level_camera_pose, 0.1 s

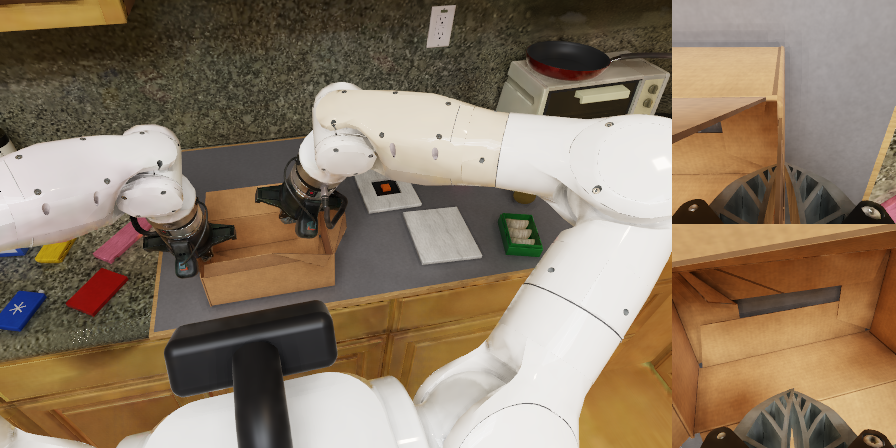R -89 541 580, -34 87 34, -94 -29 -19, 0. L -248 596 530, -8 94 33, -98 -1 -21, 3. Camera 735, 0 69 72, 100 0 0
R478635395466587534406471481000 L438649383492594533402499479003

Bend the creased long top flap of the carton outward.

R478635389464587533407469482000 L438649383493594533402500479000
